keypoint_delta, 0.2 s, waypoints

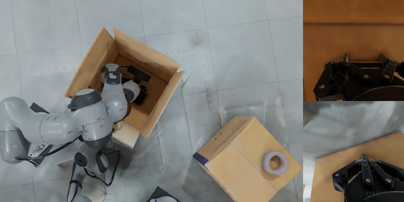R -160 1683 -23, 30 79 53, -70 -20 69, 0. L -12 1738 179, 15 95 27, 87 1 -50, 88. Camera 1751, 4 100 4, 100 -4 0

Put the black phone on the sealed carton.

R500500500500500500500500500 L494499490495504489495504489
